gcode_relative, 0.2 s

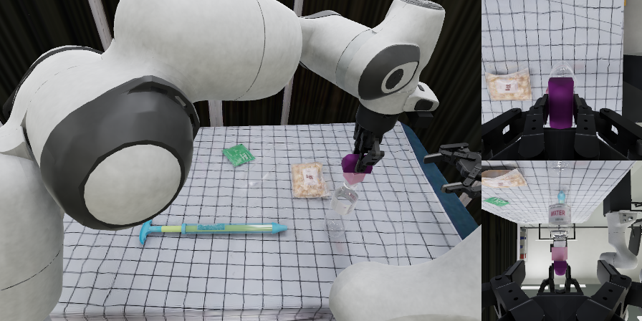R 389 -489 242, 0 97 -25, -100 0 0, 85. L 394 -301 284, 0 0 -100, -100 7 0, 28. Camera -89 -33 759, 71 0 -70, -1 -100 -1

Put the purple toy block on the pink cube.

T1 G91 G1 X0.0 Y0.0 Z0.0 A0.0 B0.0 C0.0 S85.0
T2 G91 G1 X-0.1 Y0.8 Z0.9 A0.0 B0.0 C0.0 S0.3
